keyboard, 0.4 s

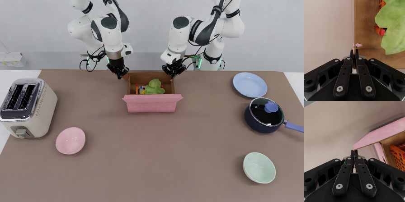R -172 814 748, 0 100 0, 92 0 -39, 3. L 132 809 748, 0 100 0, -100 0 -2, 6. Camera 900, 1 81 58, 100 -2 0

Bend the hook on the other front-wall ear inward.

R> d5 s3 q15 x3 L> x6
